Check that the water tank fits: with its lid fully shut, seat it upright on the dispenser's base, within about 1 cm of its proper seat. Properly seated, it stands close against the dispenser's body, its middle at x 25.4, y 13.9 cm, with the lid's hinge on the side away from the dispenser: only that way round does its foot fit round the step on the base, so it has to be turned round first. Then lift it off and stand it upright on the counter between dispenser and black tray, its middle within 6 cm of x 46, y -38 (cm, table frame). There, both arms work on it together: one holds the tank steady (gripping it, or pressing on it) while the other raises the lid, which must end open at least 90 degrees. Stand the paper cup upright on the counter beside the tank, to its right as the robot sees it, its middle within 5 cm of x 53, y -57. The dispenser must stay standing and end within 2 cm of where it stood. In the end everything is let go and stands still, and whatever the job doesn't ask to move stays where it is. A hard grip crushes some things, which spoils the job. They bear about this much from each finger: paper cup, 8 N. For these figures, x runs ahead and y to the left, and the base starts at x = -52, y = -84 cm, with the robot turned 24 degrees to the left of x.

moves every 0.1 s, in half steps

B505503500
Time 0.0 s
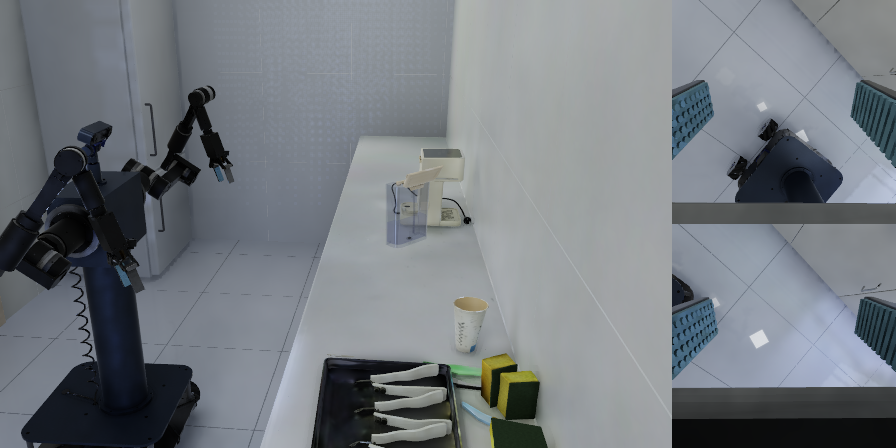C520 R375673590531595496557478421086 L390675837529596500558483420086 E500523

B509505499
B513507498
B516509497
B517509497
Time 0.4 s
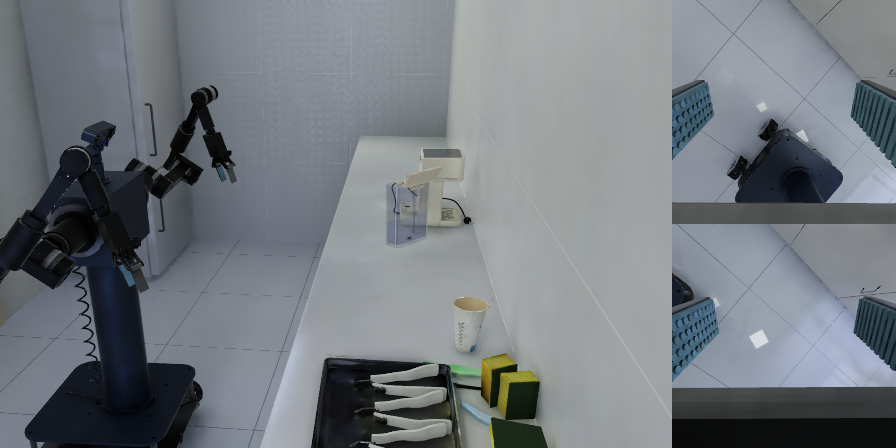C520 R378673591531595496558478421085 L392675838529596500558483420086 E500523

B517510498
B517510497
B516510497
B516510497
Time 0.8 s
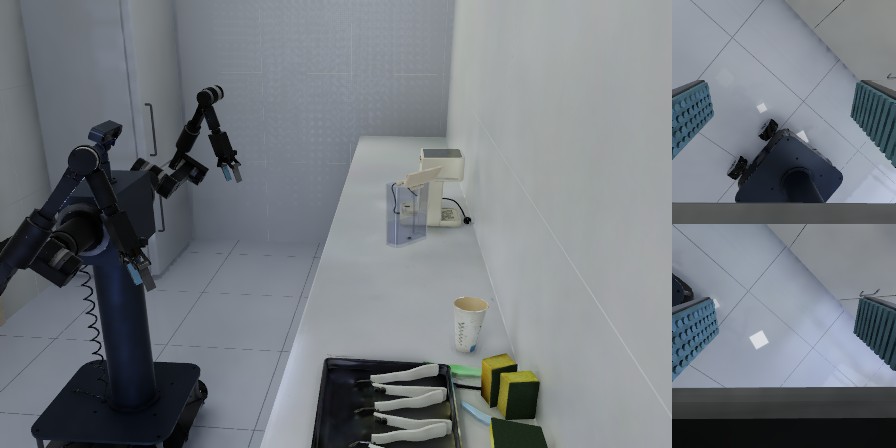C520 R382673593531595496557478421085 L398675839529596500557483420086 E500523

B516509497
B517509497
B517509497
B517510497
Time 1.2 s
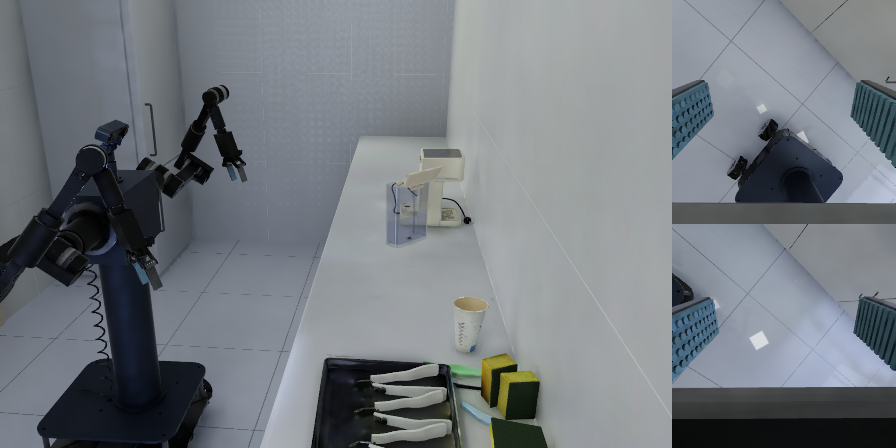C520 R386673594531595496557478421085 L403675841529596500557483419086 E500523

B517510496
B516510496
B516510497
B516509497
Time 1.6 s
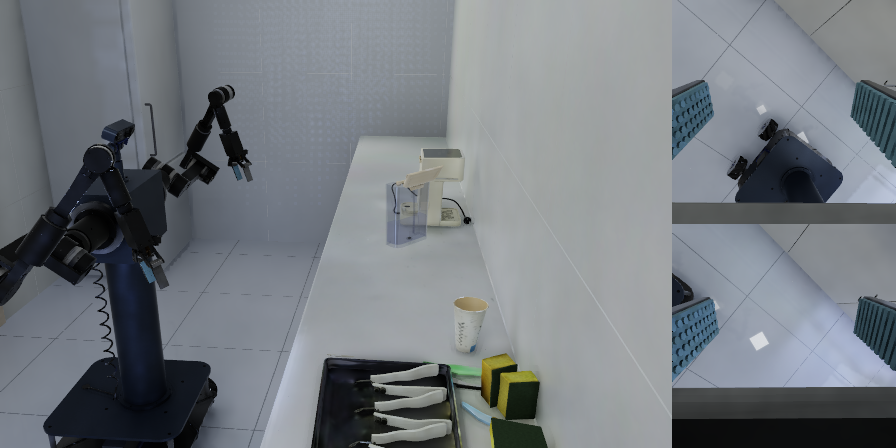C520 R390673596531595496556478420085 L408675842529596500556483419086 E500523

B517509497
B517509497
B517510496
B517510496
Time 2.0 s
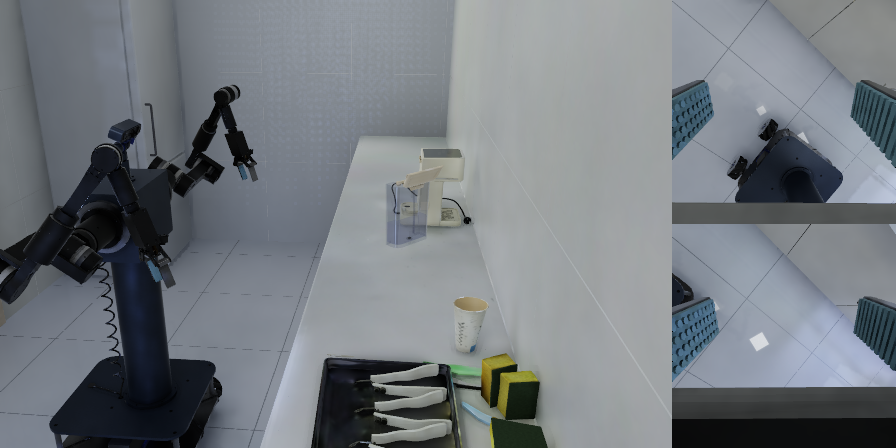C520 R393673597531595495556478420085 L413675843529596500556483419086 E500523

B517510497
B517510497
B516510497
B516510497
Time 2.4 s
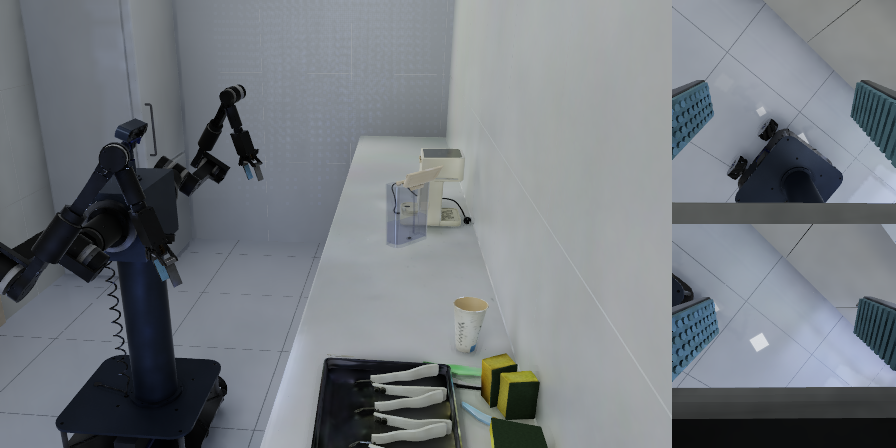C520 R397673599531595495555478420085 L419675845529596499555483418086 E500523

B516509496
B517509496
B517509497
B517510497
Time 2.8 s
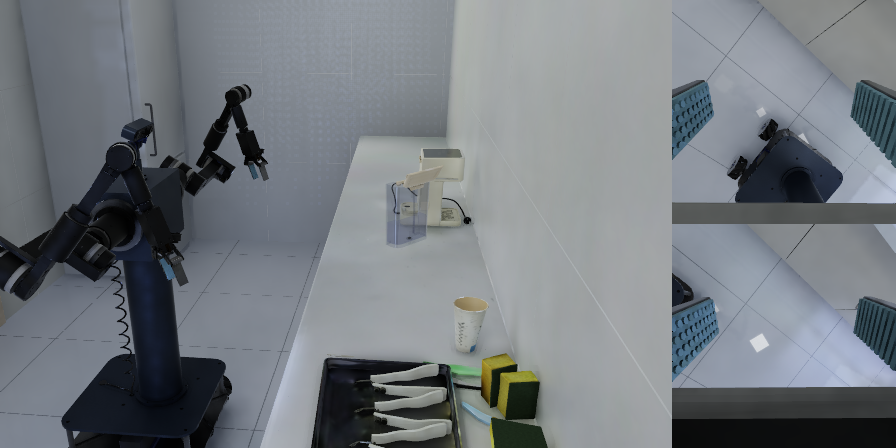C520 R401673600531595495555478419085 L424675846529596499555483418086 E500523

B517510497
B516510497
B516510496
B516509496
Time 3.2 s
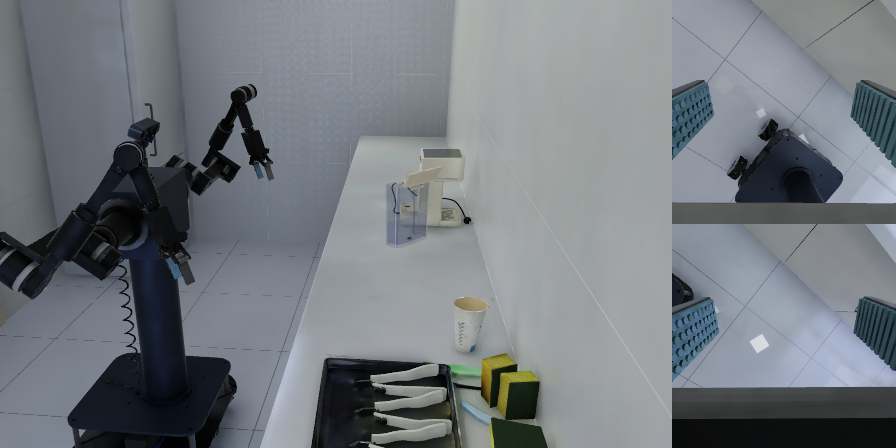C520 R404673602531595495554478419085 L429675848529596499554483418086 E500523

B517509496
B517509497
B517510497
B517510497
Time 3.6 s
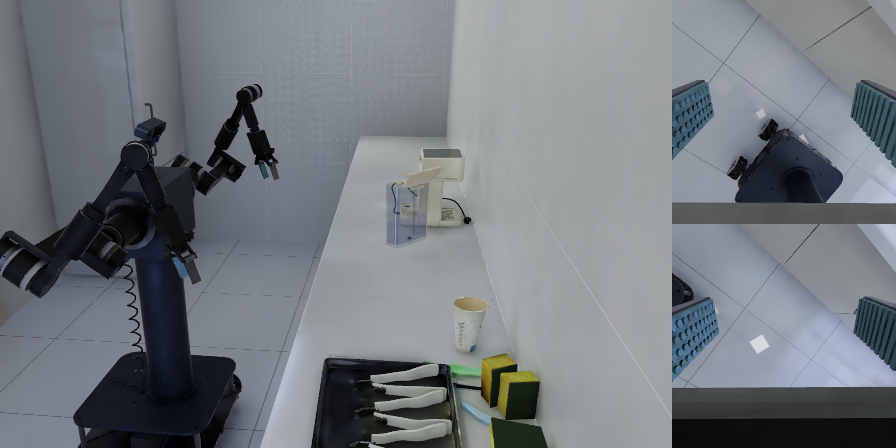C520 R408673603531595495554478419085 L434675849529596499554483417086 E500523

B516510497
B516510497
B516510497
B516509496
